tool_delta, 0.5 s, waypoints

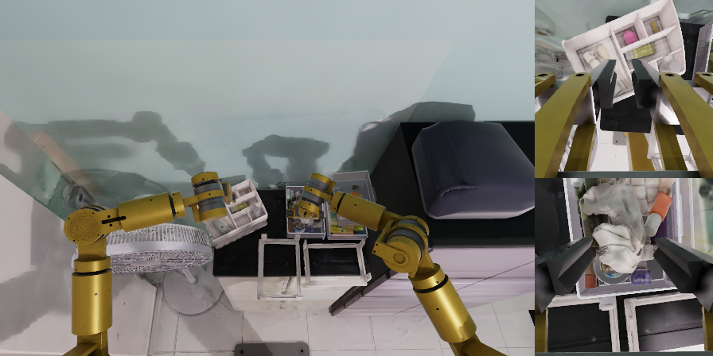R 159 1178 506, 9 94 33, 99 -7 -8, 64. L -136 1020 489, 0 95 31, 100 -3 9, 17. Camera 1273, 1 87 50, 100 -1 0

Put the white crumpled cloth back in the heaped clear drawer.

R501505405500501500501 L500500499500500500499
